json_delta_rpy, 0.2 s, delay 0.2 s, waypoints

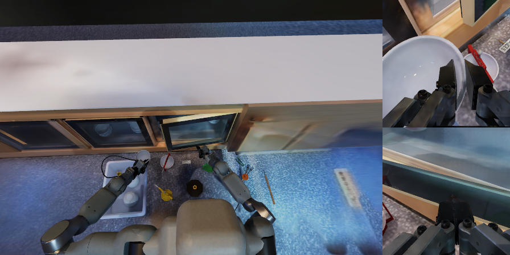R 604 -30 220, 75 51 -42, 56 -83 0, 0. L 484 315 281, 70 -44 -56, -62 -76 -17, 11. Camera 37 43 1508, 50 -3 -87, -5 -100 1

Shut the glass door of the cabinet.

{"right": {"position": {"x": 13.7, "y": 1.7, "z": -0.4}, "rotation": {"roll": 0.0, "pitch": 0.0, "yaw": 0.4}}, "left": {"position": {"x": 0.5, "y": 1.1, "z": -0.1}, "rotation": {"roll": 0.2, "pitch": -0.4, "yaw": 0.5}, "grip": 0.00}}
